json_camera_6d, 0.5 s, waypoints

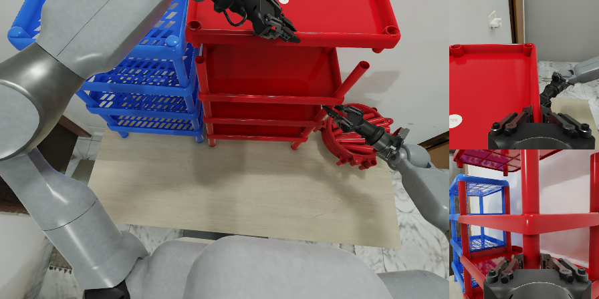R 357 -157 772, -77 -60 21, 64 -73 26, 28. L 157 -247 485, 83 22 51, -3 94 -34, 16. Camera 1079, 0 -34 -94
{"right": {"position": [0.357, -0.157, 0.772], "rotation": [0.002, -0.335, -0.942, 0.636, -0.727, 0.260], "gripper": 0.028}, "left": {"position": [0.157, -0.247, 0.485], "rotation": [0.553, -0.271, -0.788, -0.031, 0.938, -0.345], "gripper": 0.016}}

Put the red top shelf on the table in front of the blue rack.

{"right": {"position": [0.357, -0.157, 0.772], "rotation": [0.001, -0.336, -0.942, 0.636, -0.727, 0.260], "gripper": 0.000}, "left": {"position": [0.043, -0.120, 0.427], "rotation": [0.546, -0.266, -0.794, -0.032, 0.941, -0.337], "gripper": 0.000}}
